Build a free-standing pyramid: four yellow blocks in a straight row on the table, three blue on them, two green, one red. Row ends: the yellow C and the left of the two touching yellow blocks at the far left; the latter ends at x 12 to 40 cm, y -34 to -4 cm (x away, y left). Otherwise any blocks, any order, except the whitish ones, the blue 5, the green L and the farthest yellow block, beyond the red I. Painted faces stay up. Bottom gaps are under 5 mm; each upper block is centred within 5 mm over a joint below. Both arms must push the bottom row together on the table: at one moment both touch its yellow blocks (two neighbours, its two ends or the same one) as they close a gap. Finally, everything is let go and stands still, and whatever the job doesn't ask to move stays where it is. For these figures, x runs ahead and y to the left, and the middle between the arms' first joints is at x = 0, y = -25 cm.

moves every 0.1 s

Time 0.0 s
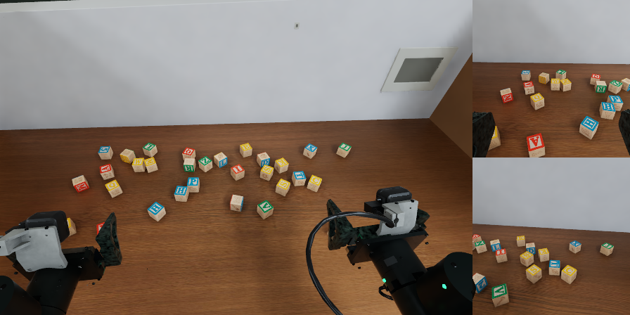C545 R553592318482501598598498518100 L432596310489507599599499511101

R492510505494498500500 L484508500495494500500
R484520509488497500500 L469515500491488499500
R479530520480501499500 L458527501483489497500
R482531528476507499500 L458530502479494495500
R490518543478518502500 L472511515483512498500
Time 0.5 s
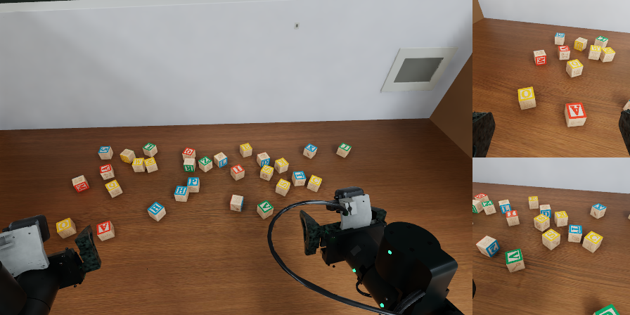C545 R543609324478532592597499524100 L414611309472534590595497531101

R496496556485527505500 L489483530491529502500
R496485566489532509489 L497465542498543511500
R495487569490534512489 L500460546502550518500
R492493569489533514482 L496468543502549522490
R488501568487532515486 L491477539501547525490
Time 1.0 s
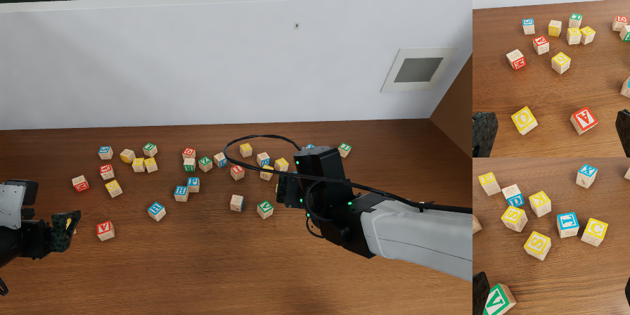C545 R538616348507561579599503490080 L408609323510551586599500488094

R486510563485530515480 L485489534499543526485
R484515559485528515486 L479496532498540527490
R488517542487525513489 L476503530497538527485
R493518529489523512494 L474509528496536526490
R498515514493518510500 L477517521493534525486
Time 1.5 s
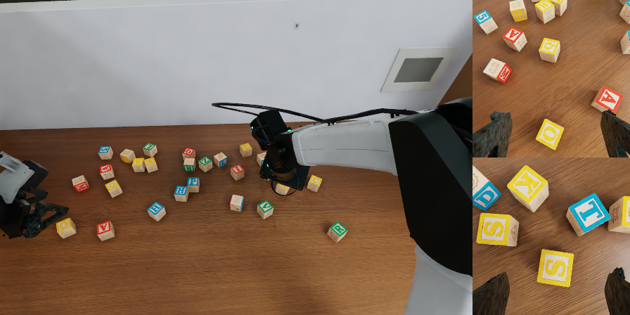C545 R533629362521583552592502460058 L401615332536569563583508444070

R499513507496513509500 L481522515491533524490
R500504506500509507500 L487522506491530522495
R499497510503506505500 L489520500491526520500
R499493512504505504500 L491518495493520516500
R500492512504504502500 L491518496495516514500
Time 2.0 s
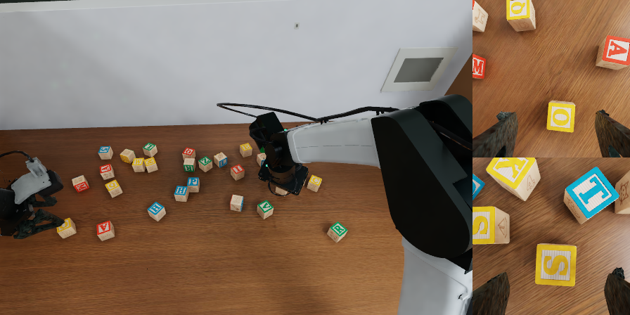C545 R533633360521586547588505453058 L398625331537585538560509420063

R500492512504503502500 L493511499498510509500
R500492512504503502500 L496504503500507506500
R500493511504502501500 L498499505502505503500
R501494509503502501500 L499498506502504502500
R501497506 L500498507502503501500
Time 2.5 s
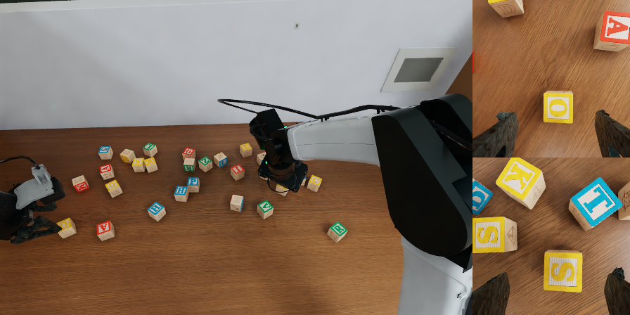C545 R533632363520585549587507451058 L397628330535588534554510417063

R501498504 L500498507502503501500
R501499502 L499497506502502501500
L499497505
L499498503
L500499502
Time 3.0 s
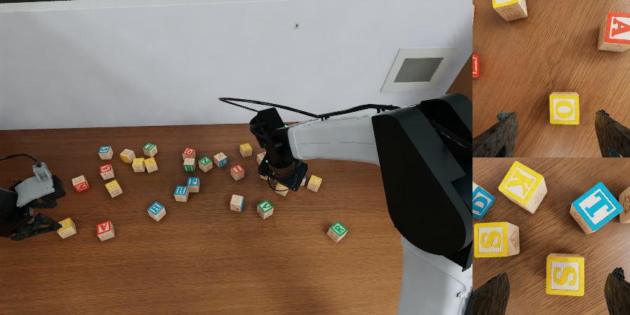C545 R533631363520585549587508451058 L397627331534587534553512416063

hold
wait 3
L503508500498500498500
L506516501496501496500
L505517501497500496500
L502513502498499498500
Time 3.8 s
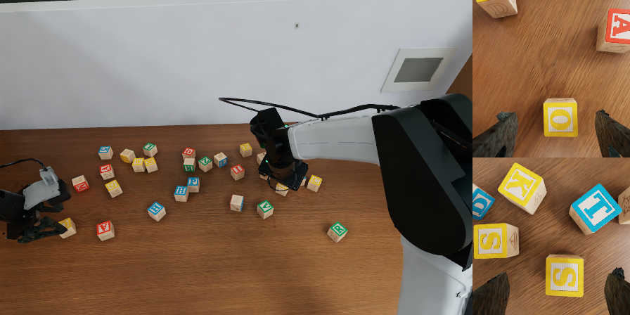C545 R533631363520585549587508451058 L399632331538588530552507415063

L502512500498498497500
L503516498497498496500
L504519496495498496500
L504517496496498496500
L503510497497498497500
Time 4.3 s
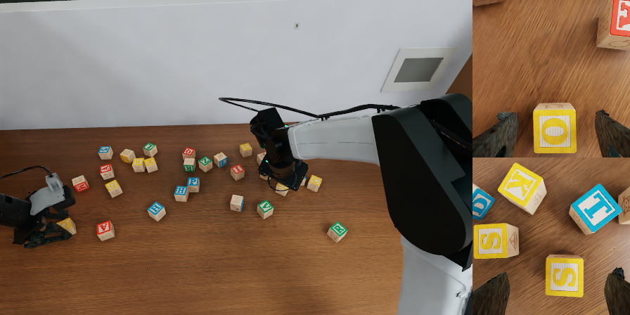C545 R533631363520585549587508451058 L399638330541587527552502415063

L502506498
L502503499
L501502499
L501501499
hold
hold
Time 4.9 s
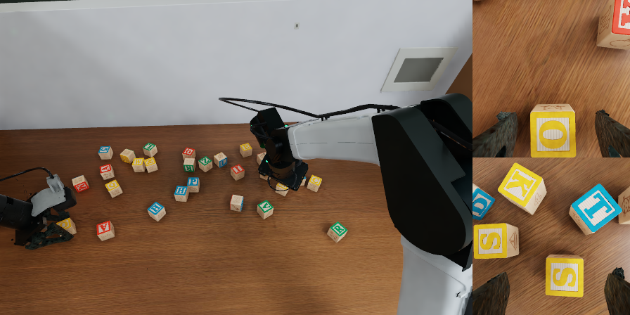C545 R533631363520585549587508451058 L399639330541587526553500415063

hold
hold
hold
hold
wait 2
R501506501499501500500 L501501499500500500460
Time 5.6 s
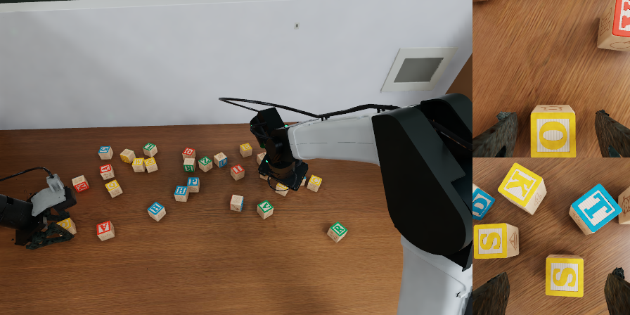C545 R533631363520585549587508451058 L400639330542587526554500416052

R503512501498501499500 L500500499500500500460
R503513501 L498493502502500501479
R502511501 L496485505503500503491
R501512499498500499500 L494472508505500504491
R502517496496500498500 L492458511506500505491
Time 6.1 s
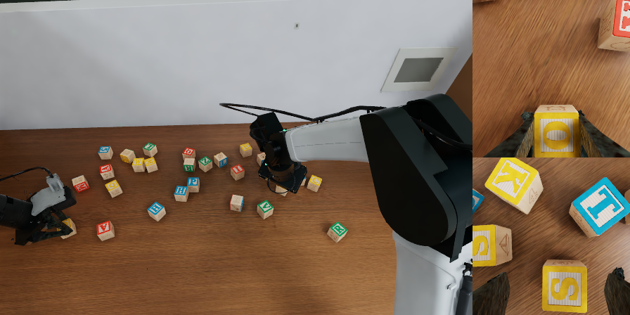C545 R533636364522585547586506450058 L400638330542587526554500416030

R503520494495500498500 L510444507506504505490
R502519495495500498500 L529434504507508505490
R502512496497500499500 L558446490503513502490
R501506497 L577465477499516499490
R501502498 L584486470497516498490
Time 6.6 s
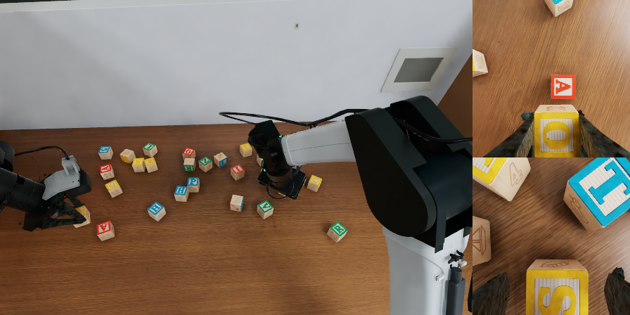C545 R534641363523587544586502450058 L420622326546587519539499408030

R501501498 L581496474499514499490
R500501498 L576498479502513501490
R500501498 L574497482503512501490
R500501498 L573497483502511500490
R500501498 L572499483501510500490
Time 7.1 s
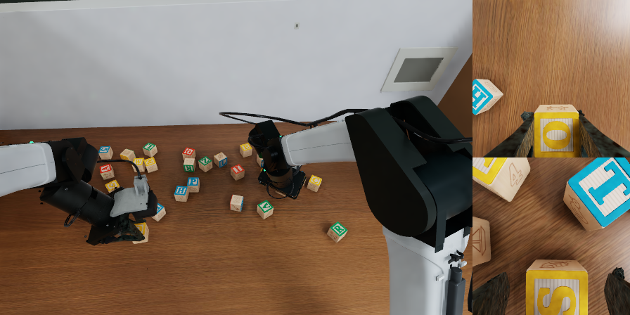C545 R534641363523587544586502450058 L454624318549587507515500401030

R500501498 L572501482500508500490
R500502498 L571502481500507501490
R500501498 L564509482497504502490
R501501498 L557516483495502503490
R500501499 L541523492496497504490
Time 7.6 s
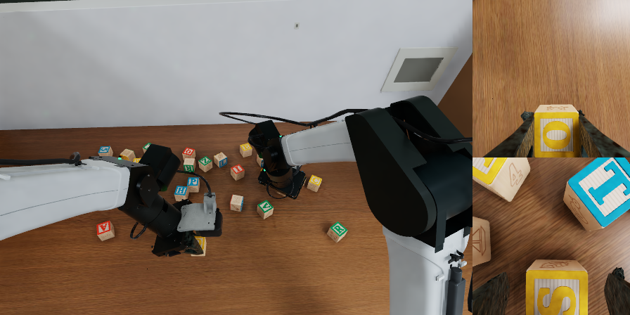C545 R534641363523587544586502450058 L485628312551586499499500400030

R500501498 L528529499496493505490
L517523509500491503490
R500501499 L513516515504492501490
L506509511504494501490
L500505504501496503490
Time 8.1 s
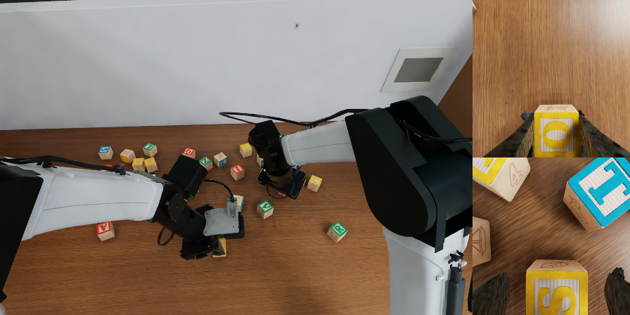C545 R534641363523587544586502450058 L494636316551586505505502400030

R500501499 L497503500500498503490
R500501499 L497502500501499503490
L497501500
L497501500
L498500500
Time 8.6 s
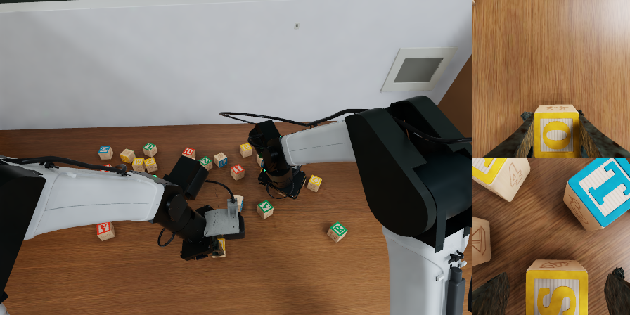C545 R534641363523587544586502450058 L493636316550587505507502400030

hold
hold
hold
hold
hold
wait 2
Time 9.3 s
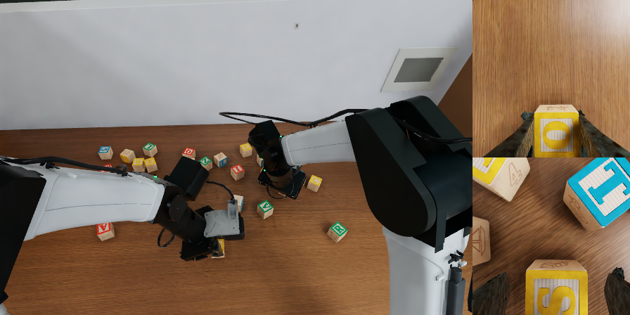C545 R534641363523587544586502450058 L493637316548587505507502400030

R500501499500500500462 L500500500500500500490
R500500500500500500462 L500502499499500500490
R499491502501500500483 L499504499
R498483504502500501491 L499506498498500500490
R497469506503500501491 L499505498
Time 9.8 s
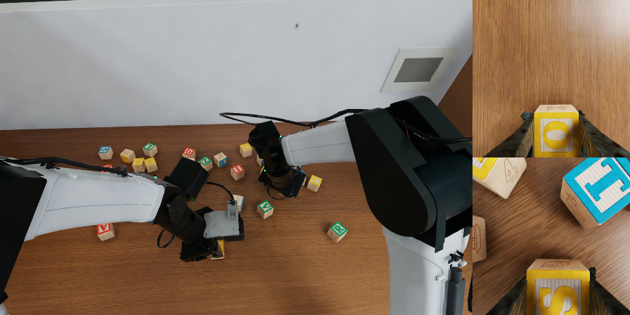C545 R535641361524588542586500450029 L493637315548588505507502400030

R496456509505500502491 L500504500
R494447506507495503490 L500504500499500500537
R492440503508490504490 L500503500499500500537
R489445494507480503490 L500495505501499499521
R486458485505472501490 L500486510503499498500
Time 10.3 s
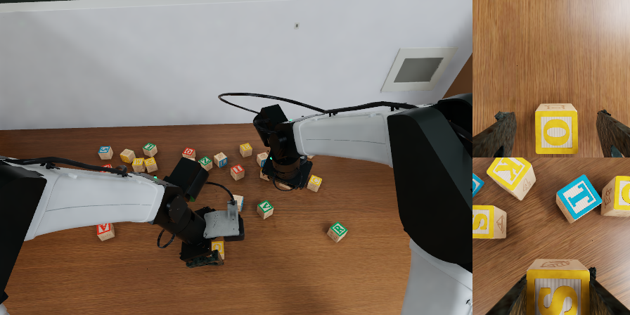C545 R534628358519587545591502459029 L493637315548588505507501400065

R483475477502466500490 L497474513505498497500
R480484476501462499490 L496461517507498496500
R475487476502460500490 L484450535509495496500
R472488476503458500490 L472446549511492496500
R471489476503457501490 L458459555509493498500
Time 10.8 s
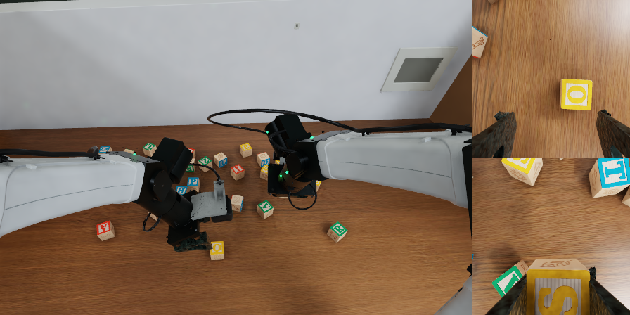C545 R529626348498588547600501501029 L484627322547588509515502401066

R471491476503457501490 L451472552506496500500
R471492476504457501490 L450483556507501500500
R470491476504457502490 L451493560508505500500
R469491475505457502490 L452496563511507500500
R468491475505456503490 L453493566513508500500
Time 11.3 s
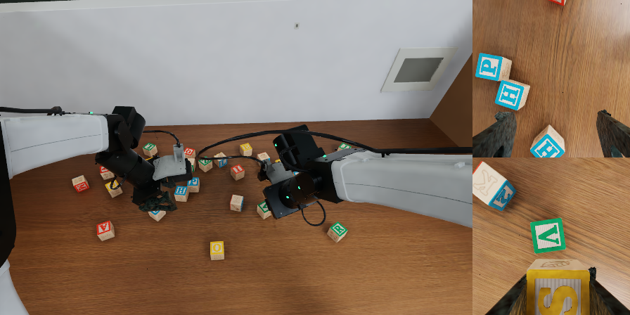C545 R522628337476589540588502548029 L462623344544588515520507402066

R467492474505456503490 L452492567514508500500
R467494474505456503490 L451493567514508500500
R467496473504456503490 L450494567514507501500
R468498472504456503490 L449494568515507501500
R469503473503456504490 L451498565514506501495
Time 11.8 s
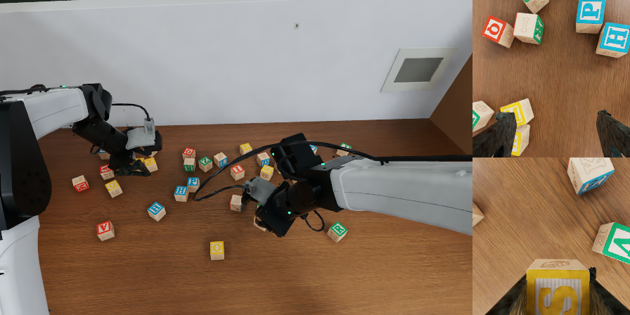C545 R512629327459588524553502585029 L441622370543586526516521403065

R469510474502456503490 L453503562513506501495
R471514477501458503490 L467512541508507500500
R472512482502461504490 L479518523503507499500
R474503492504467506490 L491517509501506498500
R475496498506471507490 L496514507502505498500
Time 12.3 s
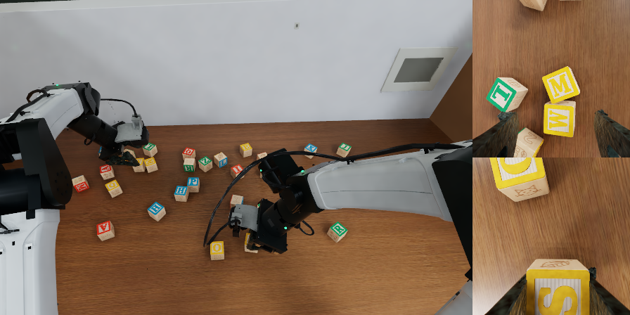C545 R506638317454589500511506599029 L431629382544586526510524403061

R477494502507478507490 L496506507504503498500
R477497502506484507490 L495501510505502499500
R481495503505489506490 L495499509505502499500
R484493505504493506490 L494499509504501499500
R487490506503496505490 L495500508504501499500
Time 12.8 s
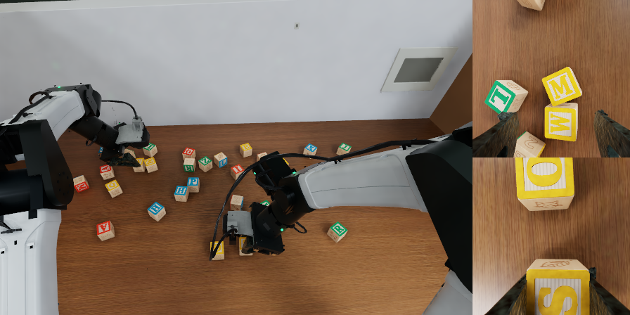C545 R503640316452588496496503600029 L431629382545585526508526404061

R487490505502497505490 L495500507503500499500
R488490505502497505490 L495501506503500499500
R488490505502497505490 L495501505503500499500
R490492505502498504490 L495501504
R493494504502498503490 L497501502
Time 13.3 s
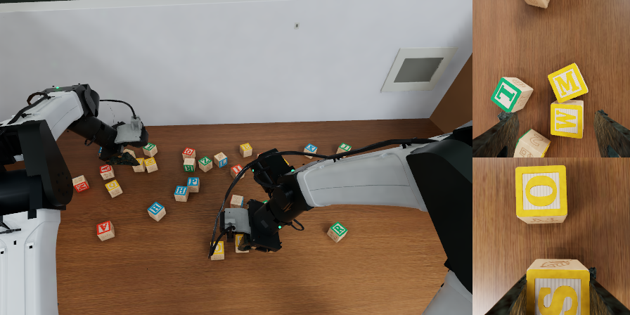C545 R501638317449586496494501600029 L430629383545584528508528404061

R496497502 L499501502
R498499501
L500498501
L500498501
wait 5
R499502498499500499490 L500503499499501500500
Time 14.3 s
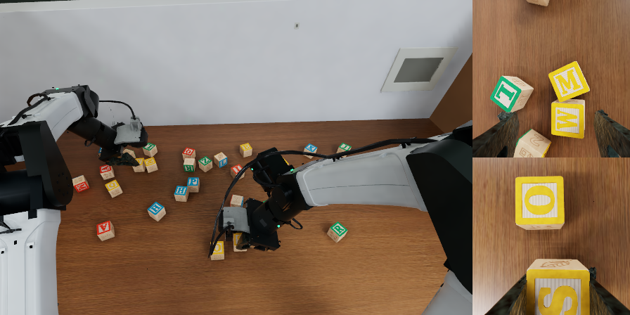C545 R500638317448585496493500600029 L429630384546584529508528404061

R498504496 L500508499
R497507495498499498490 L500515497497502499500
R498508494498499498490 L501523495496502499500
R498509494498500498490 L501526494495501499500
R498507495498501498490 L501524493494501499500
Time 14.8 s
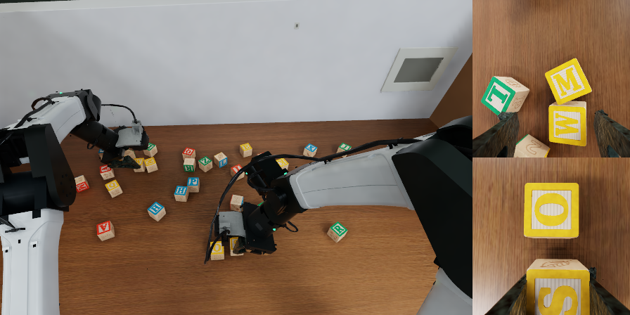C545 R498640316449585493490502599029 L429634384547584527506527404061

R500506496498501498490 L501518493495501499500
R502505497498502498490 L501513494496500499500
R503503499499502498490 L501507495
R503502499499502498490 L501504495
R503502499499502498490 L501504495
R503502499499502498490 L501504495
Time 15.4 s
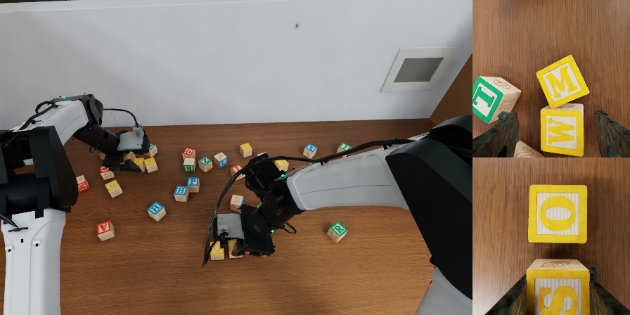C545 R497641315449586492489502599029 L429637384547584526506526404061

R503502499 L501504495
R502502499 L501504495
R502502499 L501503496
R502501498 L500501498
R501501498
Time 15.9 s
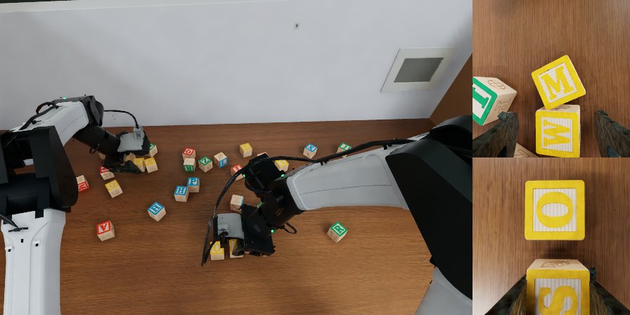C545 R498641315450586493491503600029 L430637383547585525506525403061

R501501498
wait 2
R501501499500500500537 L500500500500500500460
R501502499499500500537 L500499500500500500460
R502494502501501501520 L498492501501500500481
R502487504 L496485502503500500487
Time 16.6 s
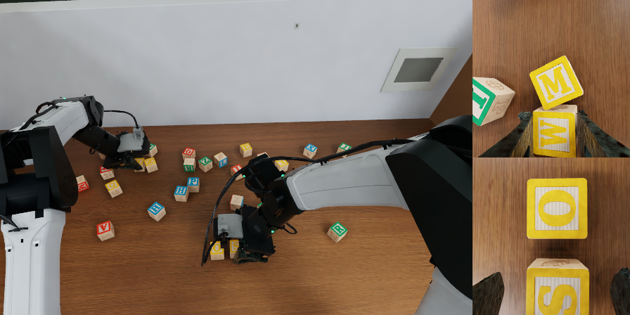C545 R498641315450586493491503600065 L430637383548585524506524403033

R505476506503501502500 L494473503505500501487
R505464510505501503500 L493461504506500502487
R515452526508505505500 L502446483503500501490
R525447538510508505500 L510432466502501501490
R540458546508512504500 L525436442500503501490
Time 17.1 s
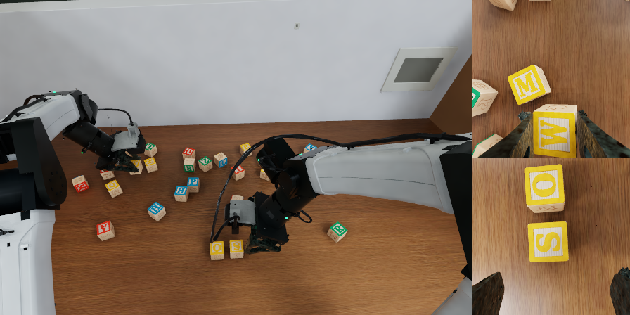C545 R506631319452587495500506600065 L431629372550585518508516402033

R548468548506513502500 L537450430499504500490
R553479551506514502500 L543473433502504501490
R553485554507513502500 L549489442505504501490
R552492554506513501500 L549496447506502501490
R552495553505513501500 L547495448506501501490
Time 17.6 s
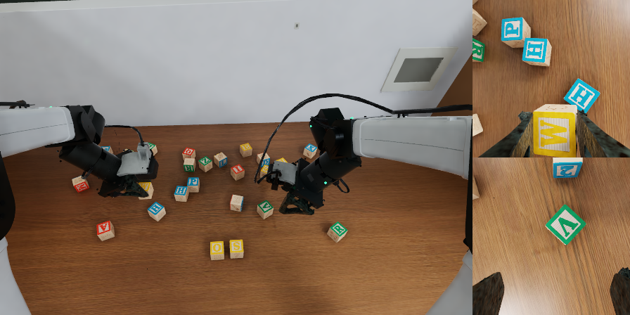C545 R529626340452587510524502597065 L449623344551585517503517402033

R552494554505513501500 L545493449507500501490
R554493555505513501500 L545494449507500501490
R552497552505513501496 L545498447505500501490
R549502549504512500500 L544502445504500502490
R537509536503510501500 L541512449501499502490
